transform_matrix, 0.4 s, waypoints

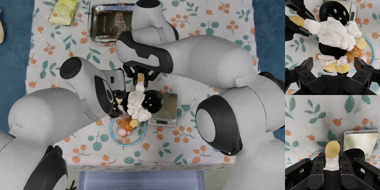R 466 15 105, -39 5 -92, -9 -100 -1, 23. L 393 86 108, 6 -33 -94, -99 -16 -1, 85. Camera -1 -19 1278, 34 2 -94, 6 -100 0
right matrix: 0.917 -0.095 -0.387 0.466 -0.083 -0.995 0.047 0.015 -0.390 -0.011 -0.921 0.105; gripper: 0.023
left matrix: 0.145 -0.988 0.062 0.393 -0.931 -0.157 -0.330 0.086 0.336 -0.010 -0.942 0.108; gripper: 0.085

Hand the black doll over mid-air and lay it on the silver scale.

right matrix: 0.922 -0.002 -0.387 0.470 -0.001 -1.000 0.003 -0.032 -0.387 -0.003 -0.922 0.108; gripper: 0.000
left matrix: 0.158 -0.986 0.054 0.364 -0.928 -0.167 -0.332 0.102 0.337 0.002 -0.942 0.134
